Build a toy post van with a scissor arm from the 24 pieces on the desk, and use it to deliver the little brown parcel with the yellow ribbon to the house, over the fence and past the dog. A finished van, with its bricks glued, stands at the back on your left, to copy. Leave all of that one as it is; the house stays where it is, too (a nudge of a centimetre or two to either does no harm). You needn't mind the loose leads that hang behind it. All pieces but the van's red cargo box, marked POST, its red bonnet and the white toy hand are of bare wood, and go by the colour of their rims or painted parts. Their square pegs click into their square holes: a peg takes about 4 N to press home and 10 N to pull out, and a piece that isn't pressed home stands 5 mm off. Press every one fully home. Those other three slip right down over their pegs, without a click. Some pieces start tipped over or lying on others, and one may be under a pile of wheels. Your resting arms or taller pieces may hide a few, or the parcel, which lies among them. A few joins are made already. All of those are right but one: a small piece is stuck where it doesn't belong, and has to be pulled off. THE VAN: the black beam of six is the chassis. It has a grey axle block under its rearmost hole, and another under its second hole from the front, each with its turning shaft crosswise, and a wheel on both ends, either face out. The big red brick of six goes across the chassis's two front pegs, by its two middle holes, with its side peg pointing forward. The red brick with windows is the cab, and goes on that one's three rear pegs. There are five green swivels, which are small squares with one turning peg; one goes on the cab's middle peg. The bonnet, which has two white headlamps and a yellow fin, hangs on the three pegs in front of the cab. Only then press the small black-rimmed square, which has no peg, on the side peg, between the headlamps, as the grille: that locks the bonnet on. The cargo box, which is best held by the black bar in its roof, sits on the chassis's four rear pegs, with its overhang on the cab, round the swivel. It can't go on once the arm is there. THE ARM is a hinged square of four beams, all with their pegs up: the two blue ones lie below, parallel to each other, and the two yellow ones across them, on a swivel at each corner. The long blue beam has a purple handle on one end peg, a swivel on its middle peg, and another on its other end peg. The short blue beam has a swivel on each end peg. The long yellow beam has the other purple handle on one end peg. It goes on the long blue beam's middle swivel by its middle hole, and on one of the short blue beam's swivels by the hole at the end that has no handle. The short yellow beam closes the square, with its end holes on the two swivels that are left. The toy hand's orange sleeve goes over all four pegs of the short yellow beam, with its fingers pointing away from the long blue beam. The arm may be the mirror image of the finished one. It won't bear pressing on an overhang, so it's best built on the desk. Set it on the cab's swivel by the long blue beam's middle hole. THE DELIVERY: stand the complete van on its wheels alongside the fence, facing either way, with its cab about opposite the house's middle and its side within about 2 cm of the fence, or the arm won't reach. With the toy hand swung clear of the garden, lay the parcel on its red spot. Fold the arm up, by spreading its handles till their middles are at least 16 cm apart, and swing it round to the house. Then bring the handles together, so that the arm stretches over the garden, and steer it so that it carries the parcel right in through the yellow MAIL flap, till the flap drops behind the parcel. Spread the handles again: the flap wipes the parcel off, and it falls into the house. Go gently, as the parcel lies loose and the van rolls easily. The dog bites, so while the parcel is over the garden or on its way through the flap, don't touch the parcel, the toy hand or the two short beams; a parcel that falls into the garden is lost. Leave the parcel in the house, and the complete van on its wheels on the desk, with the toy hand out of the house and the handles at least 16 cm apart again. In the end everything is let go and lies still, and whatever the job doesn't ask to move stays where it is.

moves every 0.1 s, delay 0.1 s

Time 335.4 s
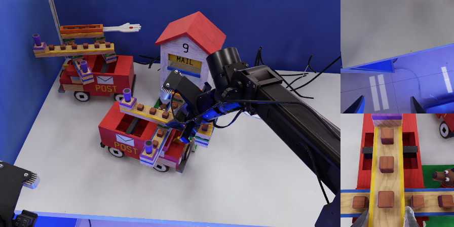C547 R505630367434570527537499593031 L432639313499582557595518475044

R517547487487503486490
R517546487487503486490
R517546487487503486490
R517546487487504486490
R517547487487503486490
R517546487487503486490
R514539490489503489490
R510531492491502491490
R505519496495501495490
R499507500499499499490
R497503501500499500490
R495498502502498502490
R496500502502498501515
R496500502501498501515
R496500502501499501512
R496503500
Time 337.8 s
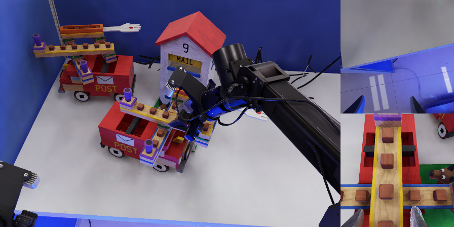C547 R508625366434570527536498593044 L432639313499582557595518475044

R525474506498508499500
R542487517494518497500
R559498526491526495500
R572503528490532494500
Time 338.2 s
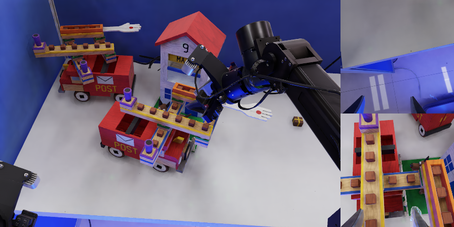C547 R520615370439571535548499587044 L432639313499582557595518475044

R574504524490533495500
R574503519491533496500
R575503516491533496500
R576504512492533496500
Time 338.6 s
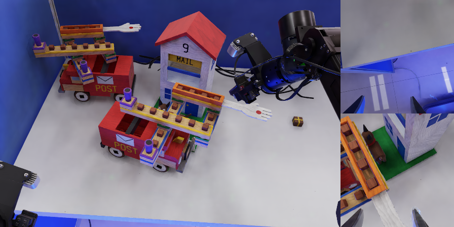C547 R547616380460579547579503561044 L432639313499582557595518475044

R577505508492533497500
R576508505493533497500
R577511504494533497500
R574519505495531497496
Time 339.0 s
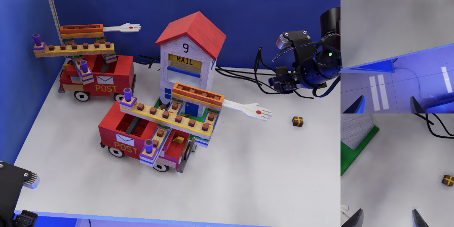C547 R576618384485584552597503524044 L432639313499582557595518475044

R571525507496529498500
R557537515498523498500
R544546520499517498500
R526557525500510499500
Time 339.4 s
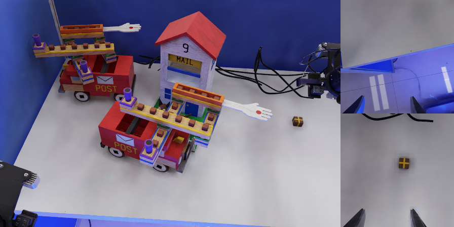C547 R600629388504587550600501492041 L432639313499582557595518475044

R515563527501505499500
R509560524
R507554521
R506535516
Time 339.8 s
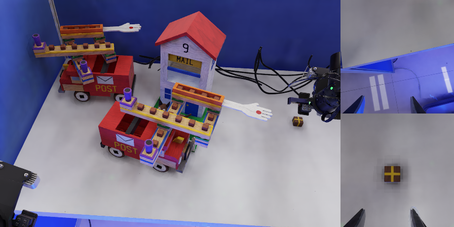C547 R605654395506587548599501486041 L432639313499582557595518475044

R504522512
R504508507
R503501504
R503498501
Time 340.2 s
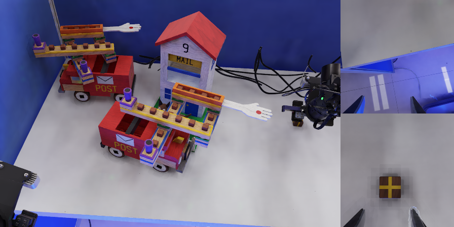C547 R605662399506587549599500486041 L432639313499582557595518475044

R502498501
R502498500
R502498500
R502499500
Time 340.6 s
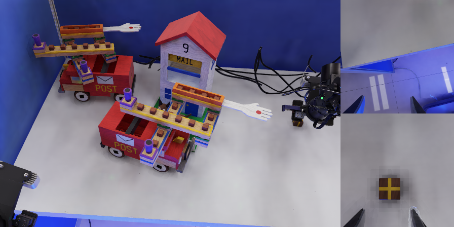C547 R605662399507587549599500486041 L432639313499582557595518475044

R501498500
hold
hold
R500506505
R500513509
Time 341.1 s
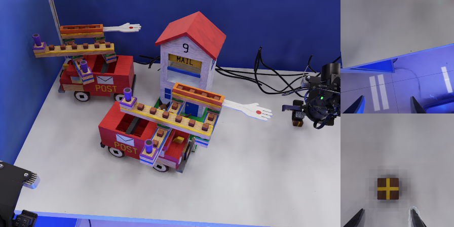C547 R606662399508586550599500485041 L432639313499582557595518475044

R500523513
R501528513
R501523511
R501515508
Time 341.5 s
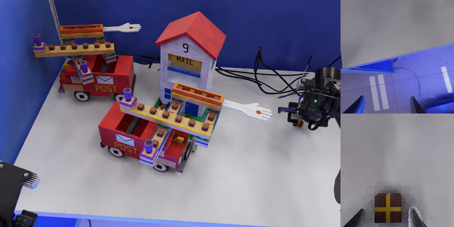C547 R606670404508587550599500485041 L432639313499582557595518475044

R501507504500500500460
R500503501499500500460
R500503500499500500474
R500503499499500500476
